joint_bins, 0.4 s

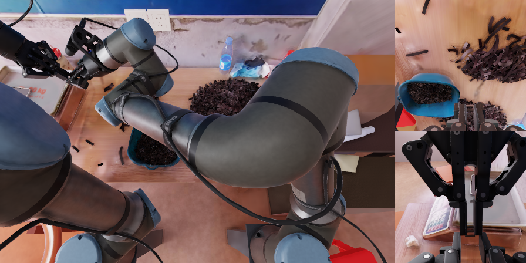R joints -38 -123 -84 -11 122 -23, 500 385 285, 0 87 -50, 100 0 0, 24. L joints -48 -100 -83 -110 68 -44, 500 405 301, 1 -50 -87, 100 0 1, 11. Camera 81 -13 757, 44 0 -90, 0 -100 0

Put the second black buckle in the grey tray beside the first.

127 134 121 126 126 128 84 137 116 153 108 131 140 0
